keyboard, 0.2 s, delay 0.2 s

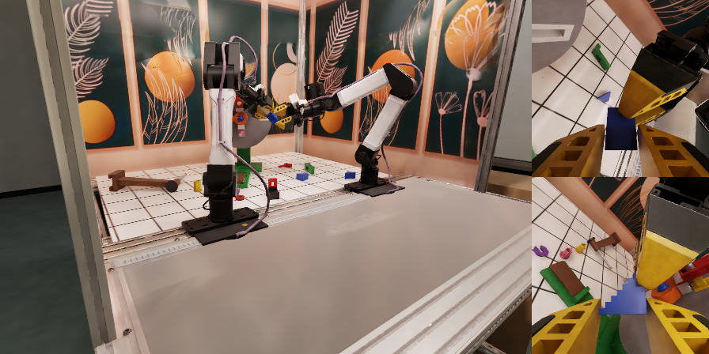R 42 79 1152, -95 21 -24, -31 -76 57, 35. L 10 59 1147, 71 62 33, 71 -60 -38, 26. Camera 328, 0 26 96, 100 0 0

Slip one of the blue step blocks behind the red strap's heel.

R> z13 L> x11
